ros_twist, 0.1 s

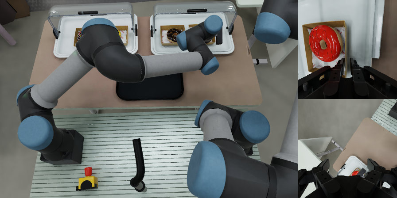R 299 -448 410, 24 -34 -91, -52 75 -42, 85. L 534 -303 43, 41 -2 -91, -91 2 -41, 14. Camera -225 -24 975, 42 1 -91, -2 -100 -2

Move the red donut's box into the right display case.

right_twist: {linear: {x: 0.000, y: 0.000, z: 0.000}, angular: {x: 0.00, y: 0.00, z: 0.00}}
right_gripper: {position: 0.085}
left_twist: {linear: {x: -0.034, y: 0.011, z: 0.068}, angular: {x: 0.00, y: 0.00, z: 0.00}}
left_gripper: {position: 0.014}
